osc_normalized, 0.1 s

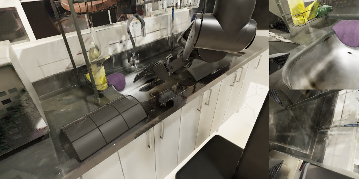R 264 -452 278, 75 30 -60, 38 -93 1, 103. L 263 413 80, 58 62 -54, -49 -26 -83, 46. Camera -272 788 462, 71 -47 -53, -60 -80 -10

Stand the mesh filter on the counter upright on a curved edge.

[0.000, 0.000, 0.000, 0.000, 0.000, 0.000, -1.00, -0.030, 0.031, -0.003, 0.082, 0.028, -0.006, 0.13]
